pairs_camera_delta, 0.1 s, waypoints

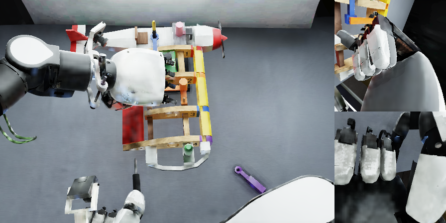R -57 156 646, 74 -40 53, 34 -46 -82, 14, tips 38 91 68, 40 52 73, 25 72 4, 40 72 -9, 54 69 -26. L -54 -22 707, 5 64 77, 100 -7 0, 13, tips 31 -88 67, 31 -50 67, 17 -69 6, 31 -69 -8, 46 -70 -20. Camera 745, 0 -44 -90

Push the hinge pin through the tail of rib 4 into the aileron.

R: position x=-1 y=-8 z=+2 rotation rx=+0.4 ry=+0.5 rz=+0.2 grip=-14 thumb thumb_x=+0 thumb_y=+0 thumb_z=+0 | L: position x=+0 y=+1 z=+0 rotation rx=-0.4 ry=+0.0 rz=+0.1 grip=-13 index index_x=+0 index_y=+0 index_z=+0
